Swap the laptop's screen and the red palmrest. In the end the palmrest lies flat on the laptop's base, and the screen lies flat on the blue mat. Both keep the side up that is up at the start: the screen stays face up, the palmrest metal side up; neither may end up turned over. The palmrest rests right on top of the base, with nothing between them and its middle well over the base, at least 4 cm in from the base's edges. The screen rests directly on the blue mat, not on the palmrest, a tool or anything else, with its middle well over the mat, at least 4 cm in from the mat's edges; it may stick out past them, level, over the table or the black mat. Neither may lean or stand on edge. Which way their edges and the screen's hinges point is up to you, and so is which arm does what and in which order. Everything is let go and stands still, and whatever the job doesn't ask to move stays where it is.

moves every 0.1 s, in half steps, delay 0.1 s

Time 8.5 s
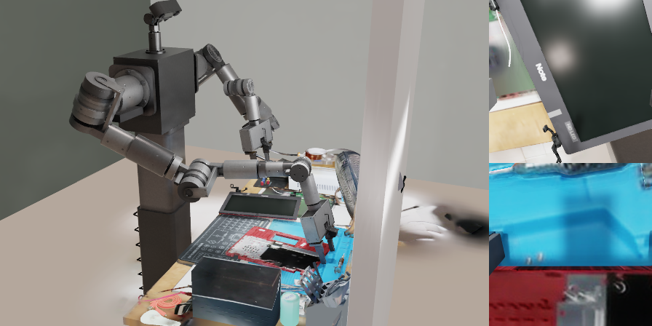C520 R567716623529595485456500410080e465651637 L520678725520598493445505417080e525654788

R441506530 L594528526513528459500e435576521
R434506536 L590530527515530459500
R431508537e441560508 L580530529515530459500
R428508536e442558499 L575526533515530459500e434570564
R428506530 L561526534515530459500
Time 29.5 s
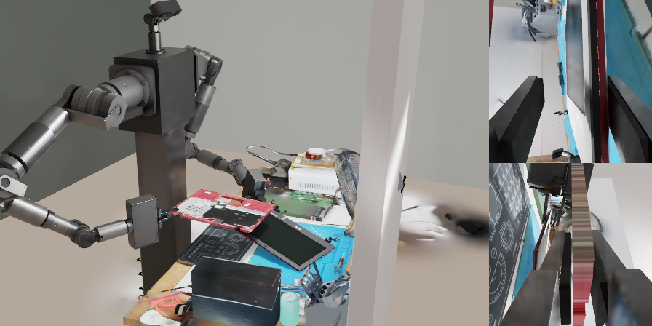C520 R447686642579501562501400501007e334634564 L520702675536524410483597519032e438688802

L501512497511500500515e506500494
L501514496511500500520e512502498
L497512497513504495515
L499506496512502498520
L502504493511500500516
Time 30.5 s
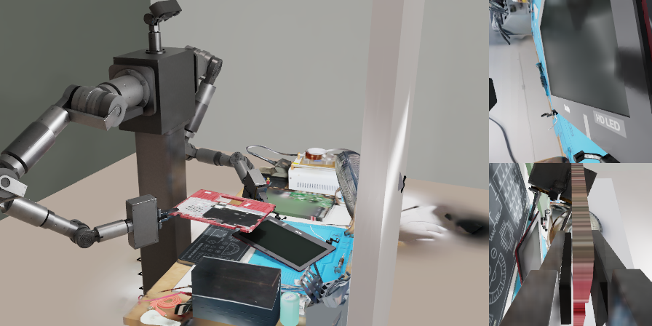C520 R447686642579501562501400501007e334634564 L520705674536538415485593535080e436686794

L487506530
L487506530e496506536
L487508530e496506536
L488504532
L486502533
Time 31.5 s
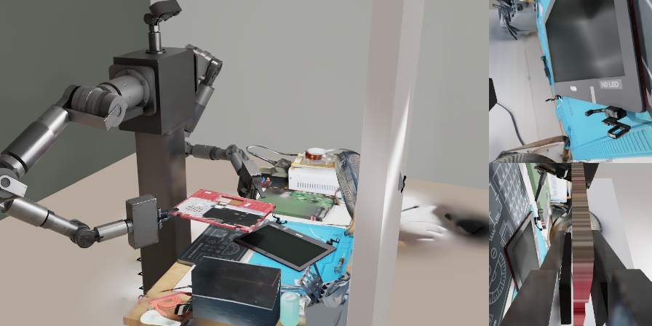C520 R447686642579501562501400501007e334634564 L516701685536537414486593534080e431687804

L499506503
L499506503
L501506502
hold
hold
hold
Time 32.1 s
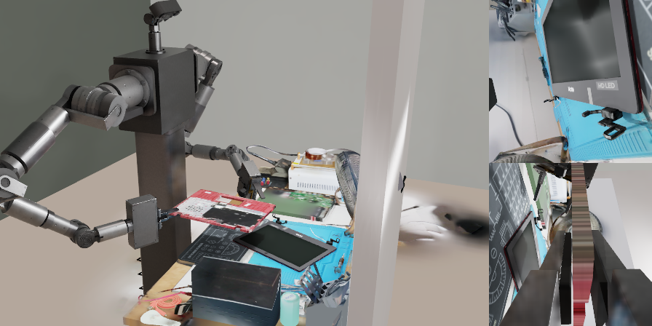C520 R447686642579501562501400501007e334635564 L515701686536538415486593535080e430687805

hold
L494490513499498498500
L490480525497498497500
R511502513 L480472556492496496500
R522502526 L470466583492496494500
R548502557 L462482613492496496500
R570502583500498500494 L462498632493496498500e450466645
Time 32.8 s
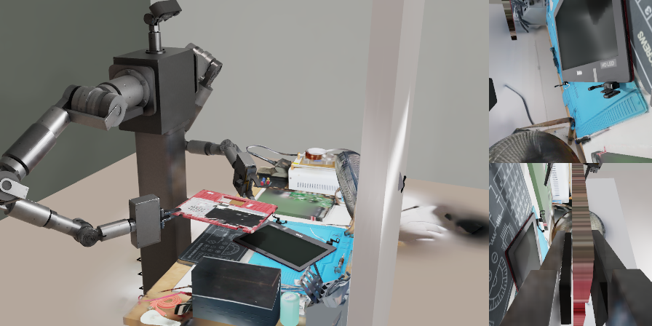C520 R450687646579502562502400501007e336639566 L511694699540531414487595528080e424684819

R582496598501496497494e561602535 L459510642497498497500e466452667
R587496603503496497494e574604540 L459510642497496497500
R588496605503496497494 L457512641497498497500
R589496606501496497494 L452512640497500497500
R589500606502496499494 L450516634499502498500
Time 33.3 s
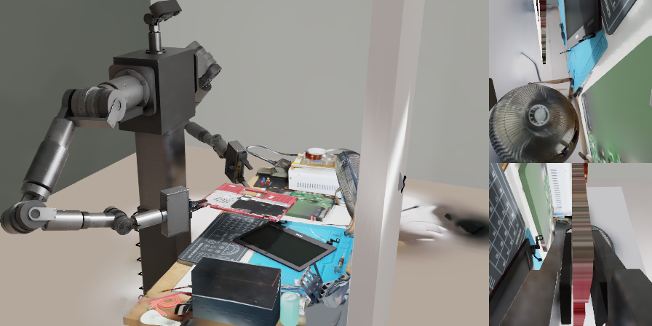C520 R470690671577504564503400502007e350663577 L505692735547522415489598519080e426670864

R588500605503496501494 L448516629499506498500
R586502605501496502494 L461512593501506497500e634400590
R586504605499496503494 L472512559504506499500e584438544
R586506605499496504494 L487506528
R586506605499496504494 L494504508
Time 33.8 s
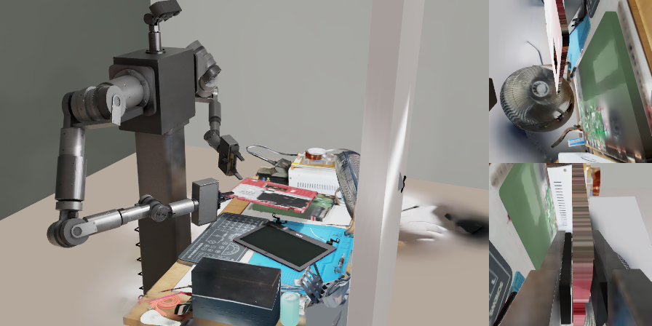C520 R492694697574507566506400504007e371683598 L497694759547519414491598517080e458646897

R580506601498496505494e576538611
R576508594498498505494e565526611
R549512559501500508494
R521522529495498510494 Le516502498
R507520508497500510494 Le518502498
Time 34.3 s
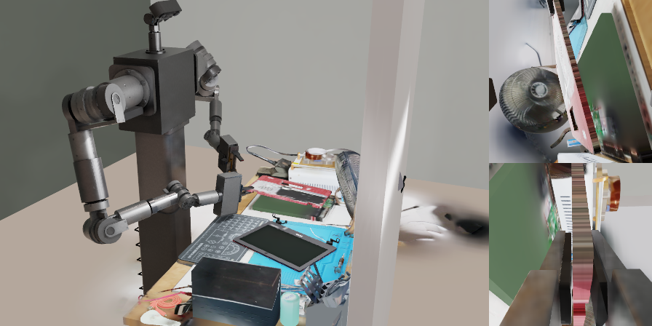C520 R509699717572515568513401508007e387690620 L496694759547520414490598517080e460645897

R505512502498500505494e495502521
R501506502499500503514
R500500500501502502512
hold
hold
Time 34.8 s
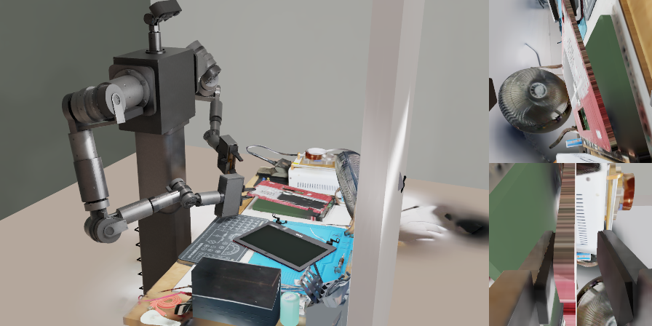C520 R510701717572518567515402510019e387691624 L496694759547520414490598517080e461645897

hold
hold
R501500502496498506515
R503500503490498508515
R505498502490500508520
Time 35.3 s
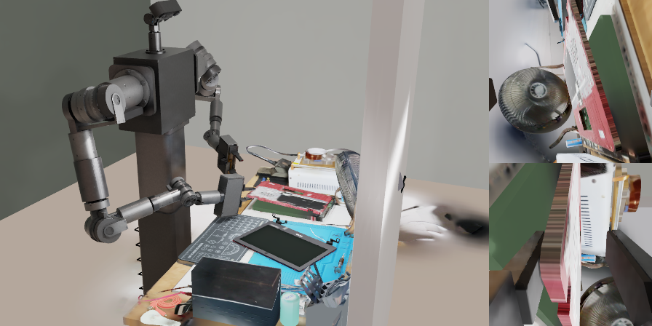C520 R510701717571522567518403513031e387691625 L496694759547520414490598517080e461645897

R503504503491500510515 Le516502498
R504504505490500508520 Le518502498
R505502507490500508515
R505500509491500510520
R507498508488500508516e509498550
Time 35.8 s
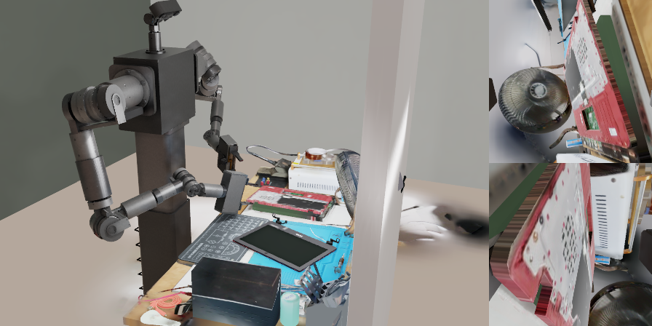C520 R510703718568535564526406523070e389691632 L496694759547520414490598517080e463645897

R506500506488500508505e507498550
R505502507491500510500
R495502498495500504500 Le520502497
R488496489 Le522502496
R481500483
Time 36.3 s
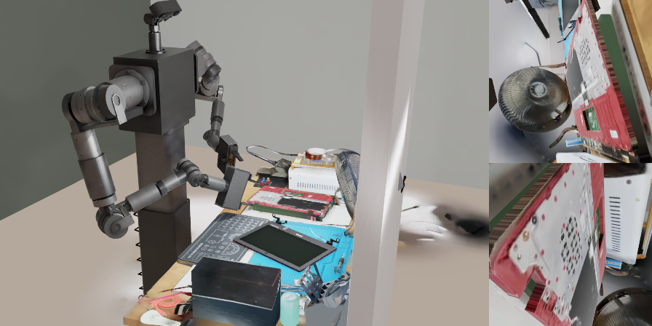C520 R510703719566544561531410531080e391691639 L496694759547520414490598517080e465645897

R477502478e468500501
R476502479e465498504
R476502479
R477498476 Le518502498
R474492475 Le520502497
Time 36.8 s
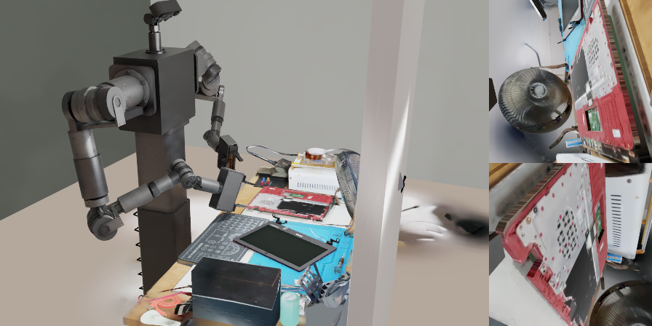C520 R505703714566544561531410530080e384691638 L496694759547520414490598517080e466645897

R471466472
R467444467e475496507
R476450475e478496516
R484466485
R491484493
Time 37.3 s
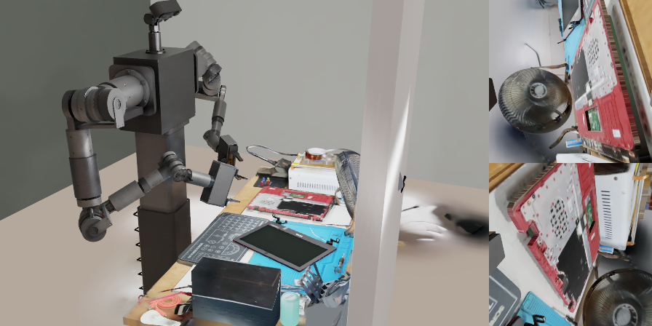C520 R498693707566544561531410531080e379690636 L496694759547520414490598517080e468645897

R499496496
hold
hold
hold
hold
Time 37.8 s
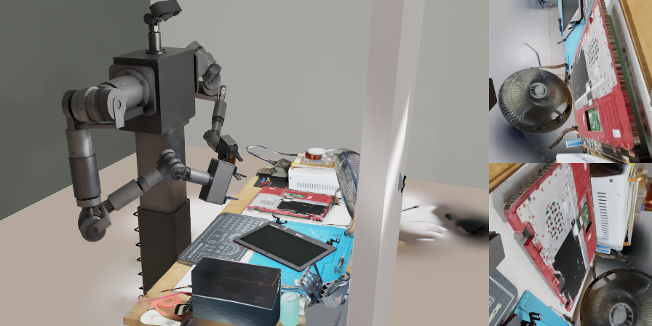C520 R498692707566544561531410531080e378690636 L496694759547520414490598517080e468645897

hold
hold
hold
hold
hold
